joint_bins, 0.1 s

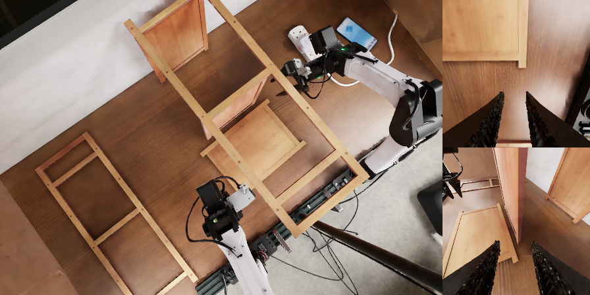R joints -9 111 76 -39 -64 -71, 413 -160 142, 26 87 -41, 95 -30 -3, 46. L joints -8 77 47 -59 9 80, 202 195 81, 0 -16 -99, -100 -4 1, 37. Camera 293 165 950, 8 -7 -99, -59 -80 1

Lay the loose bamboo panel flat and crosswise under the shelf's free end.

128 128 128 128 128 128 126 128 128 128 128 128 128 102
